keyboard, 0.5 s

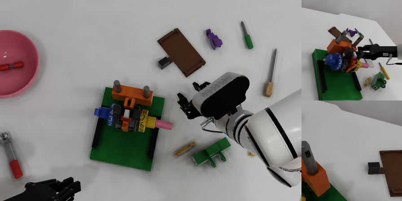R 83 998 331, -42 70 57, 81 1 59, 36. L -136 864 119, 73 53 43, 68 -60 -42, 15. Camera 1035, 0 95 30, 100 0 0

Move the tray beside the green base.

R> a17 w24 x1 L> x1
